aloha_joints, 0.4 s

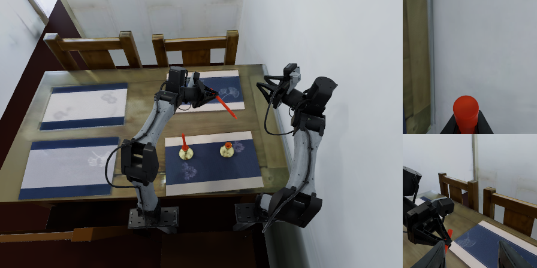R joints -21 73 76 -10 -67 -5, 358 -206 440, 70 71 -5, 71 -70 -4, 42. L joints -18 106 96 -25 52 -59, 423 -48 302, 23 -91 -35, 5 -35 94, 11. Camera -144 28 1004, 48 -2 -88, -4 -100 0
[-0.312, 1.845, 1.669, -0.432, 0.912, -1.029, 0.11, -0.373, 1.278, 1.333, -0.182, -1.168, -0.081, 0.43]

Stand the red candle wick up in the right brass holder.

[-0.229, 1.900, 1.674, -0.228, 1.072, -1.492, 0.00, -0.233, 1.189, 1.110, -0.005, -1.022, -0.060, 0.42]
